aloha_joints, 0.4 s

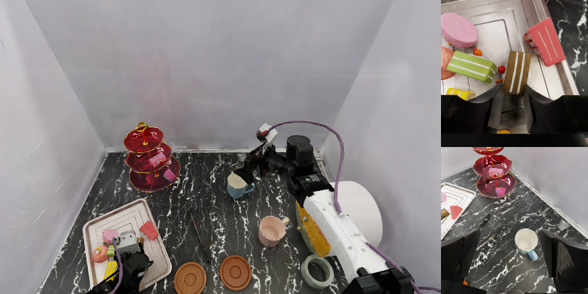R joints 12 88 81 -9 -40 -10, 424 -114 311, 60 77 -22, 79 -62 -1, 94. L joints -36 51 7 3 -46 -32, 230 273 27, 85 28 -45, 31 -95 -1, 26. Camera -52 -33 857, 70 0 -71, 0 -100 0
[-0.622, 0.896, 0.116, 0.054, -0.801, -0.562, 0.28, 0.210, 1.538, 1.414, -0.159, -0.694, -0.172, 0.99]

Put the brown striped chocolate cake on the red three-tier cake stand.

[-0.636, 0.742, 0.223, -0.199, -0.798, -0.565, 0.00, 0.210, 1.538, 1.414, -0.159, -0.694, -0.172, 1.00]
